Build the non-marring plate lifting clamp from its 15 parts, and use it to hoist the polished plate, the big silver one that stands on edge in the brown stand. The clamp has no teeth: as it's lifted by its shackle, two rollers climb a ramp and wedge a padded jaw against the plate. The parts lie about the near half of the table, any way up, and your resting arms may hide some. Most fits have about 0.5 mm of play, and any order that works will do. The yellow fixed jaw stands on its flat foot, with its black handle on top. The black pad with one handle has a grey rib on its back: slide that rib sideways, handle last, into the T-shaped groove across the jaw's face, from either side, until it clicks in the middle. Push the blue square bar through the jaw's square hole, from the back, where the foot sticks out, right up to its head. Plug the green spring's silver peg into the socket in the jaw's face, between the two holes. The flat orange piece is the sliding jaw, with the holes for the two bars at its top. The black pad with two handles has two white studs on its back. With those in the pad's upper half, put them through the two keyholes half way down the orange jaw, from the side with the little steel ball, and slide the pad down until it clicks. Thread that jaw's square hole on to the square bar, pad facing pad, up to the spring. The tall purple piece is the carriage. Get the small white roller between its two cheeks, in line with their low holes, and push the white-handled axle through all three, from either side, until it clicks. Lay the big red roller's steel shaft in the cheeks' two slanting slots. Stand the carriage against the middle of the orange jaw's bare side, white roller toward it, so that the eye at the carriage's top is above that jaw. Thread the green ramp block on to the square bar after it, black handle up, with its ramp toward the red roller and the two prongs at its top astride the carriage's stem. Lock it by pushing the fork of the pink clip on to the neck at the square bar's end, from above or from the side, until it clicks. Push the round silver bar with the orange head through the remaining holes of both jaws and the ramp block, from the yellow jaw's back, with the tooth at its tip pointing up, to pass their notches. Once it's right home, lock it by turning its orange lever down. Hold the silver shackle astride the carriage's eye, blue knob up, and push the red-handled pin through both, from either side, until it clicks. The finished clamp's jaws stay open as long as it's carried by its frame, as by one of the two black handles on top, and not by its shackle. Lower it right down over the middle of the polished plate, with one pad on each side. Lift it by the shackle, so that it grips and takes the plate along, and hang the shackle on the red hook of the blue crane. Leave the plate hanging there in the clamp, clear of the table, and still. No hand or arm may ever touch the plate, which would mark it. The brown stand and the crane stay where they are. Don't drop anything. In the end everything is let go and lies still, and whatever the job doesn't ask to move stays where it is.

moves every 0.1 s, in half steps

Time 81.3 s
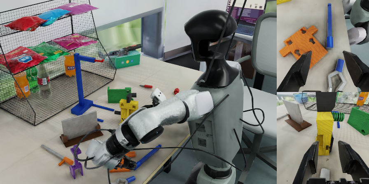C529 R502663499408526528530502595037e588654498 L494666430538573557581503442058e505605397

hold
hold
hold
hold
R487502506500496502500 L511516506500500500469
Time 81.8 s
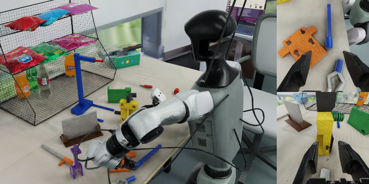C529 R502663499407526528530502596037e588654498 L494666431538573557581503442052e505605397

R478504511500494502500 L521528511498500498469
R478504511498494502500 L519526509498502498482
R483506508 L514524512
R485506506 L512522512
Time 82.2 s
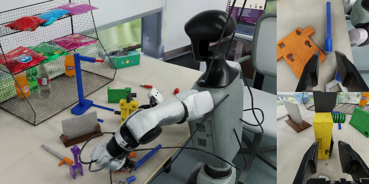C529 R500664500407525525527503596037e586654500 L497670432539573557581502442028e504607398

R487506506 L514522512
R490502502 L509516507
R490502502 L507514507
R488502502 L507514507
